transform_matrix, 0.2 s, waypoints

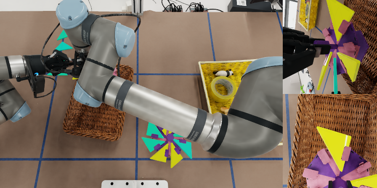R 528 141 159, 0 0 -100, 6 100 0, 27. L 571 242 168, 39 -77 -50, -24 44 -87, 5. Camera 189 -19 812, 35 -1 -94, -1 -100 1
right matrix: -0.998 0.064 -0.001 0.528 0.064 0.998 -0.001 0.141 0.001 -0.001 -1.000 0.159; gripper: 0.027
left matrix: -0.890 -0.237 0.389 0.571 -0.456 0.439 -0.774 0.242 0.013 -0.866 -0.499 0.168; gripper: 0.005

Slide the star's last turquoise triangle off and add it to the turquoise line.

right matrix: -0.997 0.073 -0.001 0.528 0.073 0.997 -0.002 0.141 0.000 -0.002 -1.000 0.159; gripper: 0.000
left matrix: -0.889 -0.231 0.396 0.550 -0.458 0.438 -0.774 0.317 0.005 -0.869 -0.495 0.206; gripper: 0.000
